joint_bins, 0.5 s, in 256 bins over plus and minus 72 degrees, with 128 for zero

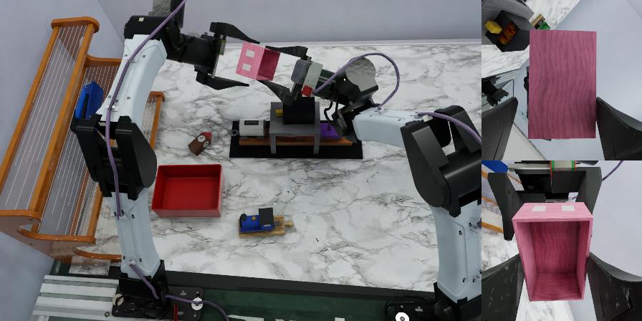R joints 28 123 80 67 -49 -29, 461 71 249, 18 95 26, 66 -31 68, 66. L joints -6 122 124 -62 50 -73, 457 109 256, 25 -79 -56, 71 -25 66, 84. Camera -128 5 865, 49 14 -86, 8 -99 -12

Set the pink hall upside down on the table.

127 125 129 127 129 127 75 139 136 150 102 133 143 254
